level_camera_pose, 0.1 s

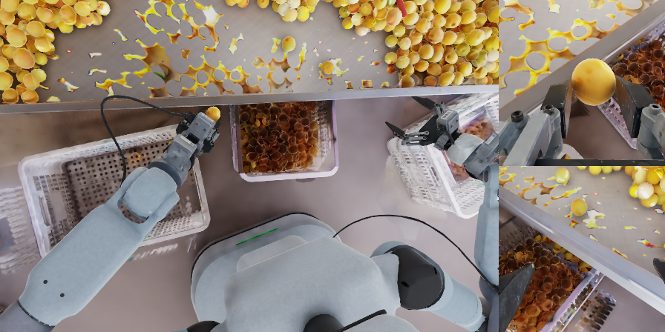R 521 787 143, -54 59 60, 73 -3 68, 101. L 25 812 120, 41 68 60, 83 0 -56, 36. Camera 1318, 15 99 -1, 99 -15 0
R630697286446559560573497568101 L506703280541568560583500444036

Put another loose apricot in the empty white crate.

L501709274541568561583500444031
